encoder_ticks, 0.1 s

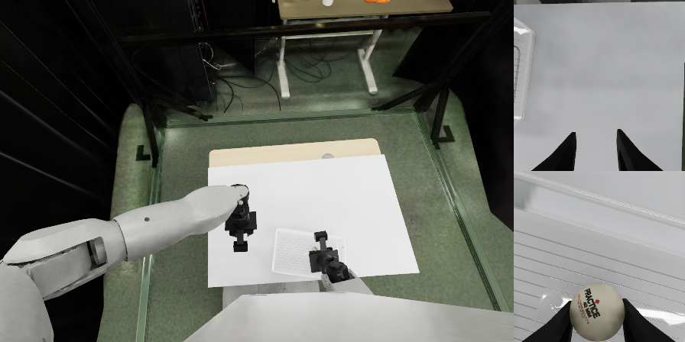R joints 29 -7 12 81 -6 -27 -6, 250 -166 27, 42 5 -91, 13 -99 0, 39. L joints 32 36 -86 -84 -45 -34 64, 310 112 139, -33 0 -94, -2 100 1, 32. Torso joints -65. Base. Camera 159 56 1043, 40 0 -92, -3 -100 -1
2376,1971,2184,2974,1976,1745,1984,39,2418,2463,1071,1094,1531,1661,2773,32,-65,0,0,2048

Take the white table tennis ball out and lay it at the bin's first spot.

2377,1971,2184,2984,1976,1738,1983,35,2418,2463,1071,1094,1531,1661,2773,33,-65,0,0,2048
